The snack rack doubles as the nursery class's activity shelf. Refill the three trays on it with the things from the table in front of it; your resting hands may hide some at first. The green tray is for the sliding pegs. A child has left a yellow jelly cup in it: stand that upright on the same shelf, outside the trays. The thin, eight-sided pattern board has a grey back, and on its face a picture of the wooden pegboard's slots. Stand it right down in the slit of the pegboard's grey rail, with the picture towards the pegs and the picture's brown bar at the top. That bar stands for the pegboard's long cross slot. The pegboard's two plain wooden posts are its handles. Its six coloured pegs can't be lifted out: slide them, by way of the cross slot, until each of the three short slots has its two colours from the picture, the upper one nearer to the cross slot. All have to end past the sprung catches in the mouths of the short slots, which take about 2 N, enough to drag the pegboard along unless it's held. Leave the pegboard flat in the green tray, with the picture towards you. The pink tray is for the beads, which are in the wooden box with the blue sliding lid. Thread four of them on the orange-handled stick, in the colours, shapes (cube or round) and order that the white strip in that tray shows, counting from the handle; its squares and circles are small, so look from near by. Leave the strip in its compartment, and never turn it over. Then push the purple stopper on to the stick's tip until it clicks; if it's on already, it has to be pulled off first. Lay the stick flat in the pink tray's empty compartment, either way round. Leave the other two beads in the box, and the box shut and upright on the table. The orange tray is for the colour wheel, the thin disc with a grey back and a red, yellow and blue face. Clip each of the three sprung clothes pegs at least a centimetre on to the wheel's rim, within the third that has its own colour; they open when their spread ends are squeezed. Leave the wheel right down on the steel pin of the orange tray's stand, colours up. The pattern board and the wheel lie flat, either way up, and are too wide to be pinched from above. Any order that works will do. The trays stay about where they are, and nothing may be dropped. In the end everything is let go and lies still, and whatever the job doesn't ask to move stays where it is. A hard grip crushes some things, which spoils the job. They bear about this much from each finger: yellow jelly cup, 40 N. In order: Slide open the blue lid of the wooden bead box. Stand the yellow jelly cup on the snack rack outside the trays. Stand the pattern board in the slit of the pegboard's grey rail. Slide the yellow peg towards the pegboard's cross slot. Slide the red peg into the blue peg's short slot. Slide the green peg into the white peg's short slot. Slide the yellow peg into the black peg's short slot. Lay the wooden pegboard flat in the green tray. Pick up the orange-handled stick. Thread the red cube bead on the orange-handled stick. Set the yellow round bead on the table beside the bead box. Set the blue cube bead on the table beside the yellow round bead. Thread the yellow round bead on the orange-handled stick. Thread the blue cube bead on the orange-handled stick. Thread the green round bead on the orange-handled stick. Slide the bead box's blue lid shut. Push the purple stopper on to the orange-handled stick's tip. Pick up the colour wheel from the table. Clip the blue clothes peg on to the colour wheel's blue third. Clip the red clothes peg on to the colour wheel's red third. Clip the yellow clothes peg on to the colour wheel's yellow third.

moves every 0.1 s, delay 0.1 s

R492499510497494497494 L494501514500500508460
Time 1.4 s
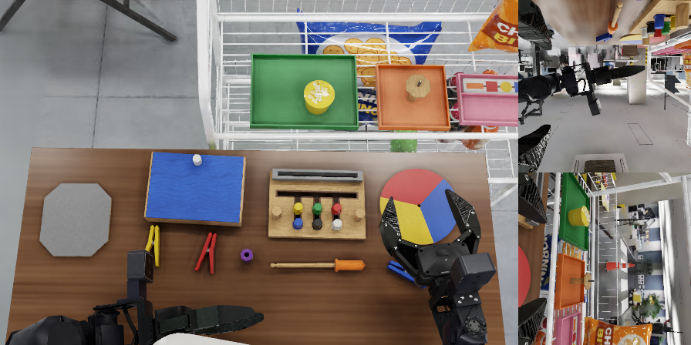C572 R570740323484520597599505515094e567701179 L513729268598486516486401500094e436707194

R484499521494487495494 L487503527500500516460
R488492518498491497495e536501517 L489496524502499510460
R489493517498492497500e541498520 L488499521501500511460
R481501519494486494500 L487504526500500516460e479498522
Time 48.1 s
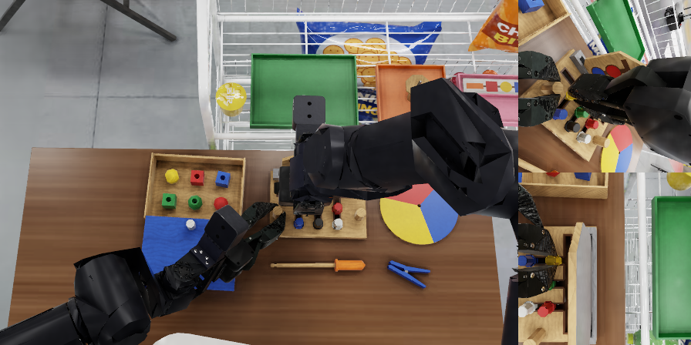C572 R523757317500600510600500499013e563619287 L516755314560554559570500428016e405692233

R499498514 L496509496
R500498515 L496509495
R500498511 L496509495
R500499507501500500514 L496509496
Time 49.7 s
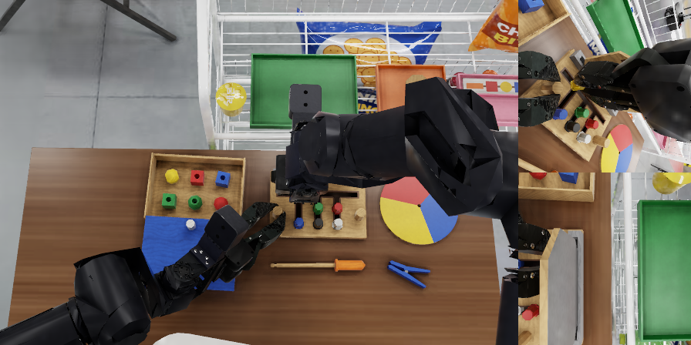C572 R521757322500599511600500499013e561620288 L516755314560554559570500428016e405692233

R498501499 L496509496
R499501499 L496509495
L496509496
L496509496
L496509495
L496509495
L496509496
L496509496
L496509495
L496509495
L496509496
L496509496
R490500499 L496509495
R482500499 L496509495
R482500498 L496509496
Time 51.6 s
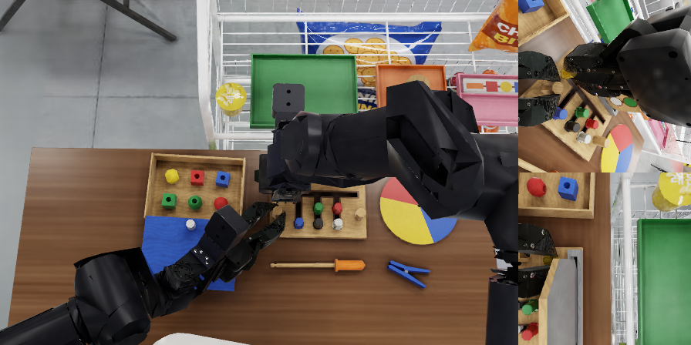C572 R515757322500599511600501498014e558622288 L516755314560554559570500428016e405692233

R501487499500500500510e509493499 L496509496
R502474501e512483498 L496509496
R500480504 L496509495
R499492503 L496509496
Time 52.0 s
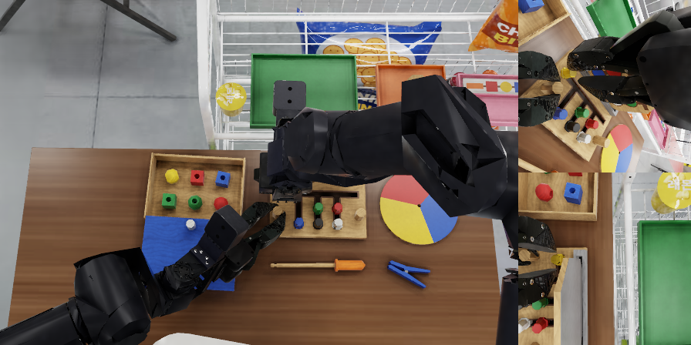C572 R515752321500599511600501498024e560619287 L516755314560554559570500428016e405692233

R501498501 L496509496
R501499501 L496509496
R501499501 L496509496
R501499501 L496509495
R501499501 L496509495
L496509496
L496509496
L496509495
L496509495
L496509496
L496509496
R515500496 L496509496
R529500492 L496509495
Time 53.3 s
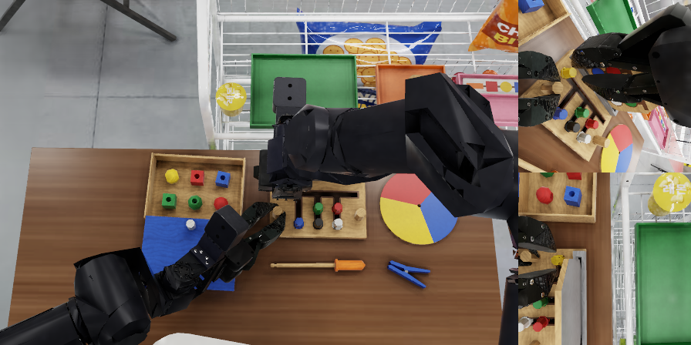C572 R516751321499599511600501498025e561617287 L516755314560554559570500428016e405692233

R524500493 L496509496
R523500492 L496509496
R529500491 L496509495
R525500493e504489497 L496509495
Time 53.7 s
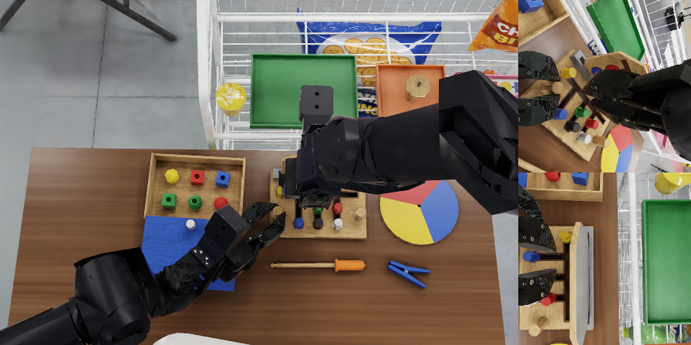C572 R526751318499599511600501498025e567614286 L516755314560554559570500428016e405692233

R523500493e500488496 L496509496
R530499492 L496509496
R526500493 L496509495
R513503497 L496509496
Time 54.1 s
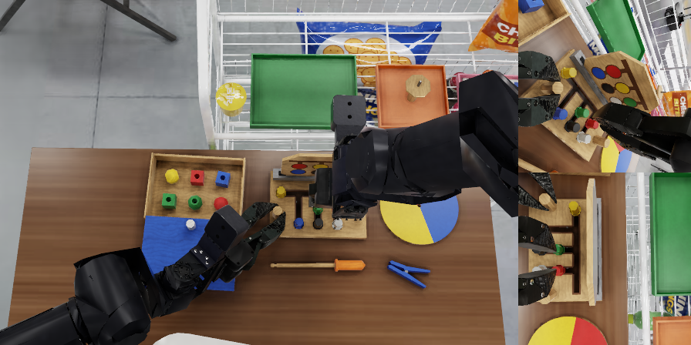C572 R537751314499599511600501498025e570609284 L516755314560554559570500428016e405692233

R506506499 L496509496
R504514498 L496509495
R501521498 L496509495
R500516499 L496509496
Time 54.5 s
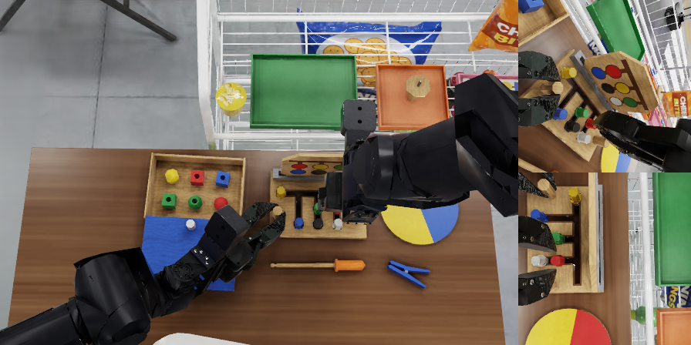C572 R539754314499599511600501498025e569610284 L516755314560554559570500428016e405692233

R500507499 L496509496
R500502501500499500481 L496509495
R500502500500499499481 L496509495
R500501500500499499487 L496509496
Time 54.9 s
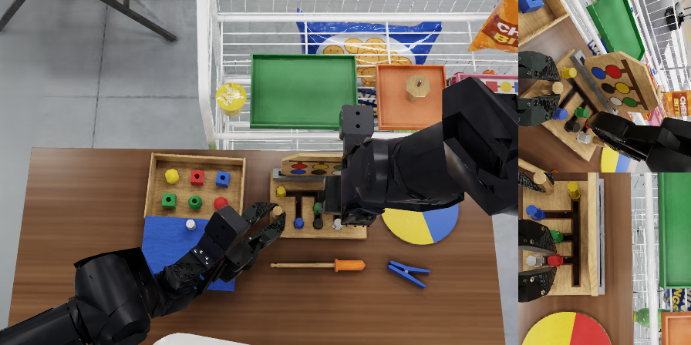C572 R540757314500599511600501498017e567612285 L516755314560554559570500428016e405692233

R499501500500499500494 L496509496
R499501500499500500494 L496509496
R500501500500500500494 L496509496
R499500502 L496509495
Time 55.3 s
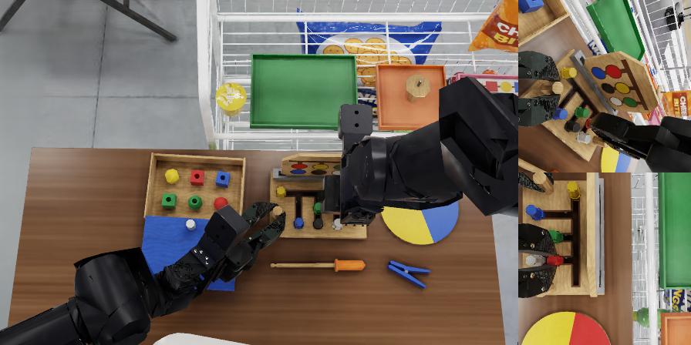C572 R540757314500599511600500498013e567612285 L516755314560554559570500428016e405692233

R499500502 L496509496
R499500504 L496509496
R500500505 L496509495
R500500505 L496509496
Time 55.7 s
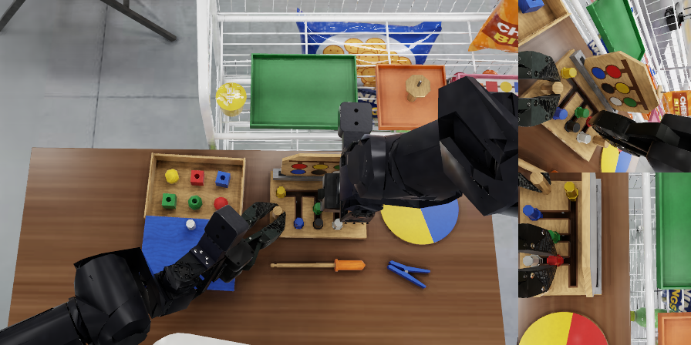C572 R540757315500599511600500498013e567613286 L516755314560554559570500428016e405692233

R499499505 L496509496
R499499505 L496509495
R499500506 L496509495
R499499508 L496509496
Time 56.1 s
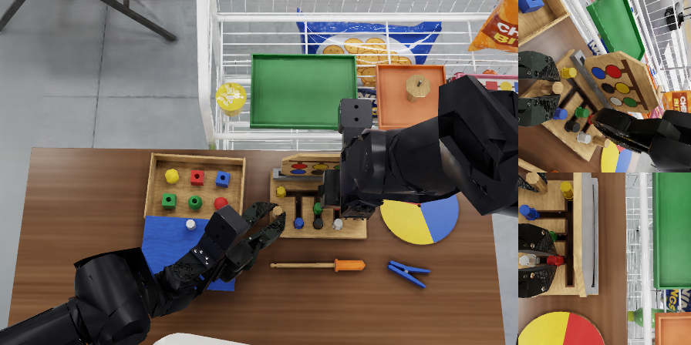C572 R540757316500599510600500499013e567613286 L516755314560554559570500428016e405692233

R499499509 L496509496
R499499510 L496509496
R499499510 L496509495
R500499511 L496509495
